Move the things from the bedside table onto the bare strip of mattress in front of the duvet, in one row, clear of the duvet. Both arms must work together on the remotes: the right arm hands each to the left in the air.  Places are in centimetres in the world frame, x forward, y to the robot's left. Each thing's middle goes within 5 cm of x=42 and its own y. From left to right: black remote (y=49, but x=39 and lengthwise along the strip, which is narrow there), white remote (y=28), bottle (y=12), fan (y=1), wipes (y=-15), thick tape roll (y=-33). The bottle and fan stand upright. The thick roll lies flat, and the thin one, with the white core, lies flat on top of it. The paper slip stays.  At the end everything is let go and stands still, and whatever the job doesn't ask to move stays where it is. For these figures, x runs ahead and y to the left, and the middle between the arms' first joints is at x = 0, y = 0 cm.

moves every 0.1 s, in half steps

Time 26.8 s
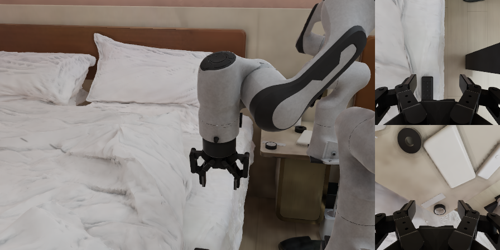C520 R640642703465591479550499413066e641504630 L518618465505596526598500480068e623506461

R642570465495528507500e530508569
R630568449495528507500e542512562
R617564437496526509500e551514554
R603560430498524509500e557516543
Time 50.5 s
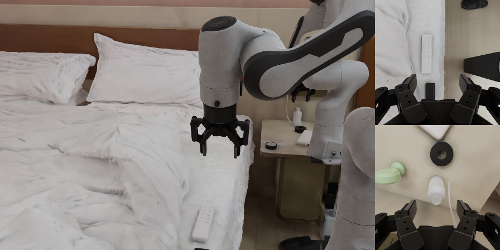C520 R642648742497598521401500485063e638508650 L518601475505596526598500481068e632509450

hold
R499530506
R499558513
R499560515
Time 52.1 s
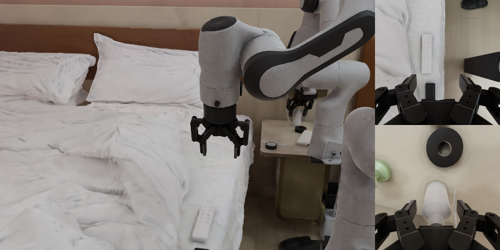C520 R641669747497598520401500485062e637519672 L518601475505596526598500481068e632509450

R502502502500500500460
R500498502500500500460
R500498500500500500460
R502498498500500500460
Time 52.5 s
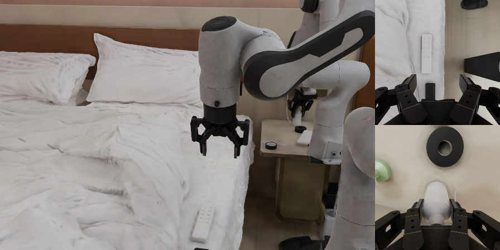C520 R641669747497598520401500485039e638519672 L518601475505596526598500481068e632509450

R502498500500500500461
R502498500500500500461
R500498500500500500461
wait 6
R497474495500498500490
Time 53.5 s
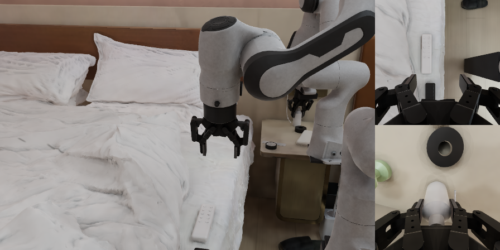C520 R641669747497598520401500485039e637518670 L518601475505596526598500481068e632509450

R494446491500496500490
R475422460500484500490
R461424433498472500490
R456432413498468500490
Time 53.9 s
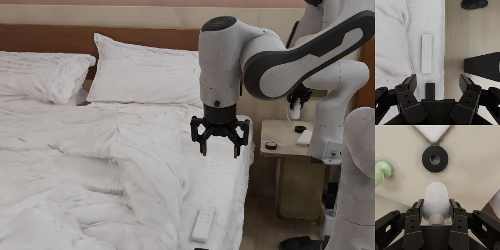C520 R635654737494598519405500470039e636509652 L518601475505596526598500481068e632509450

R458430421498470500490
R457428426500470500490
R457428424500470500490
R456430422498470502490
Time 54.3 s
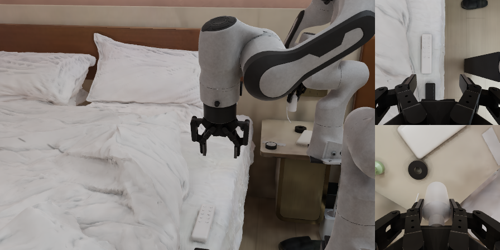C520 R626639721489598516414499449039e638505624 L518601475505596526598500481068e632509450

R458430421498468500490
R457428426498468500490
R459430423500470500490
R459430423500470500490
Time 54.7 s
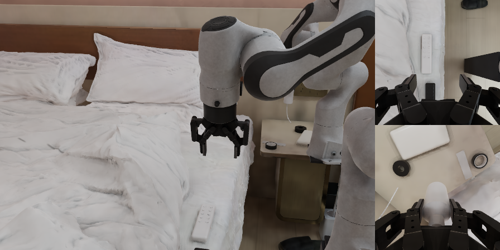C520 R616624705484598512429497430039e643511594 L518601475505596526598500481068e632509450

R459430423500470498490
R459430423498470498490
R459428427498470500490
R461430427498470500490e539572424
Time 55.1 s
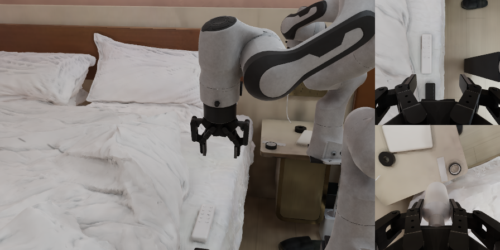C520 R606609689481598507448496415039e653525572 L518601475505596526598500481068e632509450

R459430427500470498490e540568440
R457428426500470498490
R457428426500470500490
R476458458498484500490
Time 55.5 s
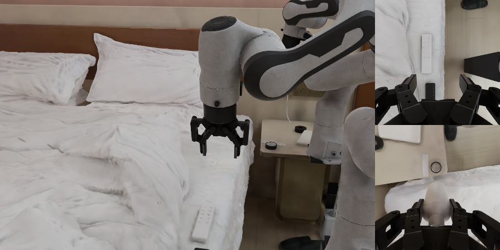C520 R597595673479598503468496405039e662536564 L518601475505596526598500481068e632509450

R496490493
R508510510
R504504509
R501496504
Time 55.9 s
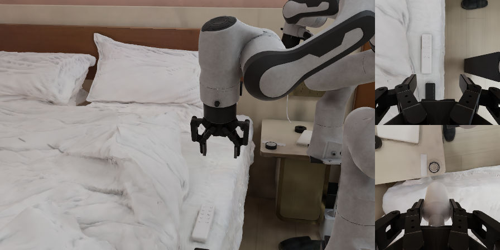C520 R597595673480598502468495405039e663537564 L518601475505596526598500481068e632509450

hold
hold
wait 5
R496500501e502498502
R484498501502494498490e507486515
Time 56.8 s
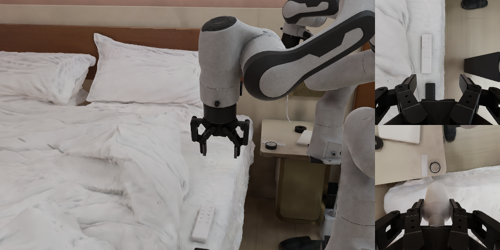C520 R597595674480598502469496405039e663535565 L518601475505596526598500481068e632509450

R466494503503484495490e516470533
R443492502503476493490e520452555
R425492502503470493490e520438573
R407496498505464493490e511432588
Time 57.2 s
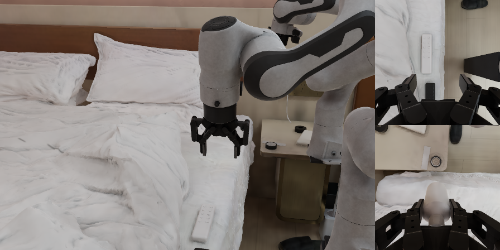C520 R584593674485599502488500401039e665526576 L518601475505596526598500481068e632509450

R386500486505458493490e503430600
R368506470505454493490e488430611
R350512451505450495490e467432618
R340522427505444497490e446440616
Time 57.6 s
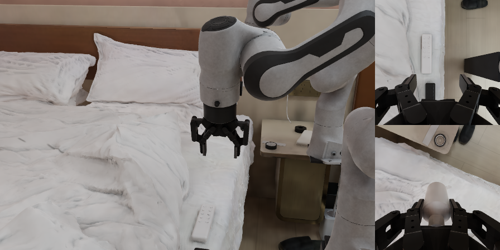C520 R555595665489599501525504403039e660512599 L518601475505596526598500481068e632509450

R334534395503440497490e424450609
R335546364503440497490e403460597
R345558334502440500490e385474581
R363568305498438500490e376490558
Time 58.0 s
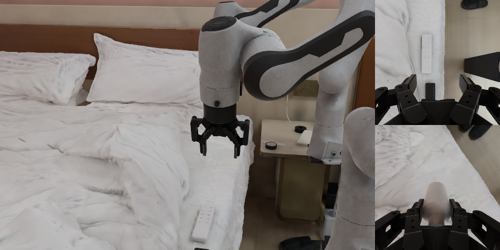C520 R522607633490600498567505426039e639505617 L518601475505596526598500481068e632509450

R389576283496440501490e370504535
R414580269494442501490e370516512
R446584262492446502490e377526490
R478584269492452500490e390534475
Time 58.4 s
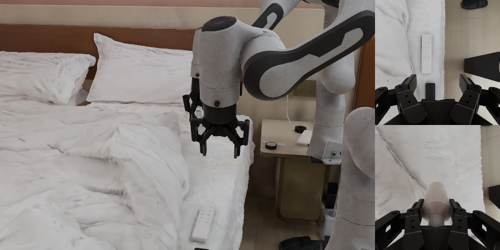C520 R507625582493599489592502461039e613508618 L518601475505596526598500481068e632509450

R502580287492456500490e406540463
R521574305492462500490e421540456
R531564333492468500490e439538456
R533550372494474499490e456534460
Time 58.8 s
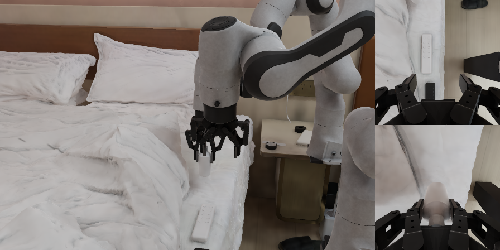C520 R513640542498598481599500488039e597516610 L518601475505596526598500481068e632509450

R527536410496482499490e471524470
R516518451498490500490e486514483
R505506487e495504497
R498498502
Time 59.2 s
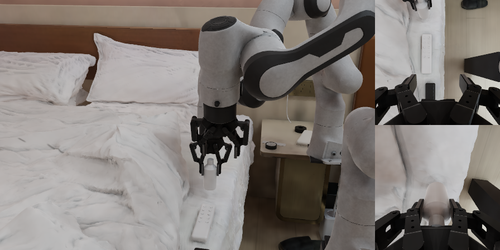C520 R516644533499598480600500494039e593520606 L518601475505596526598500481068e632509450

R499498504
hold
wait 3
R502512502
R502522500
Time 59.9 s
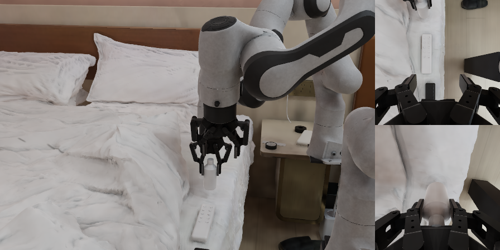C520 R516645533499598480600500494039e593520606 L518601475505596526598500481068e632509450

R500526498
R496522499
R496512501
R498512498
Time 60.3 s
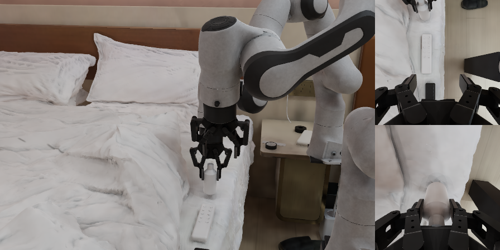C520 R516649533499598480600500494039e591521606 L518601475505596526598500481068e632509450

R498514498
R498516498
R496516501
R498508498
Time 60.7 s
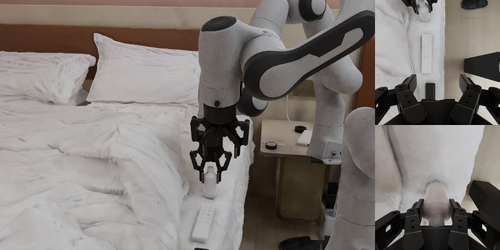C520 R516652533499598480600500494039e590522606 L518601475505596526598500481068e632509450

R498504498
hold
hold
hold
hold
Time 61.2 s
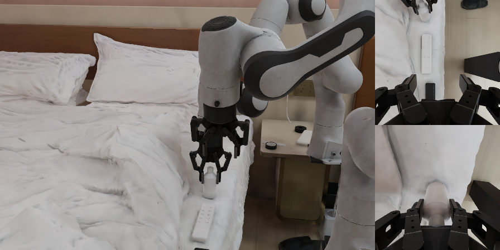C520 R516652533499598480600500494039e589523605 L518601475505596526598500481068e632509450

hold
hold
hold
R500500498500500500518
R500498500500500500518
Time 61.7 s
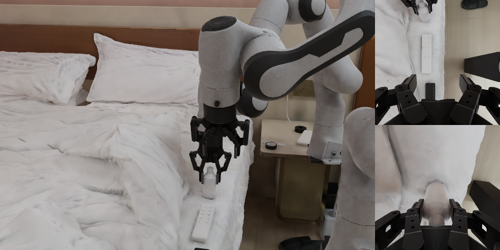C520 R516652533499598480600500494042e590522605 L518601475505596526598500481068e632509450

R500476502500500500518
R501454506500500500512
R507420513500502498506
R512406518
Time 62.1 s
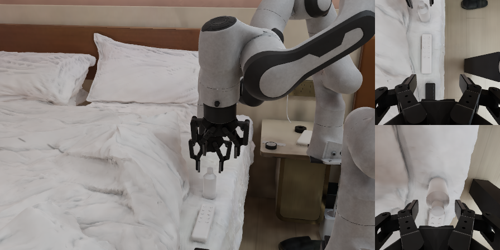C520 R516641534498598480600501493059e596518607 L518601475505596526598500481068e632509450

R524410536504506499516
R537422549506510499514
R530462532504508499512
R512492510
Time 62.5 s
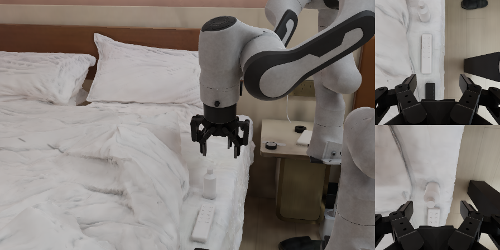C520 R520627541497598483599501488074e609510611 L518601475505596526598500481068e632509450

R499512496
R498506498
R500496500
R502496502
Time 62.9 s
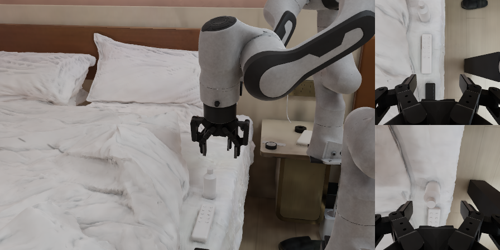C520 R520628541497598483599501488074e608511611 L518601475505596526598500481068e632509450

hold
hold
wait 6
R493498522500504502500e505496505
R475486581503518503500e524488517
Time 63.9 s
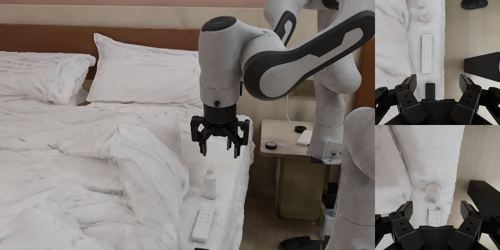C520 R519628545496599483599501485074e610510612 L518601475505596526598500481068e632509450

R457472667508538507500e550478534
R457460743510552510500e579470542
R482454791511564512500e602472537
R521454809511574512500e619478521
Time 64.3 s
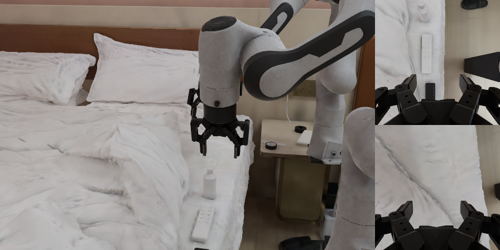C520 R513619598485599494583509445074e626505618 L518601475505596526598500481068e632509450

R566458807508578510500e627490499
R606466784508578510500e626502476
R631476743505574511500e618512458
R641486692503566512500e601522445
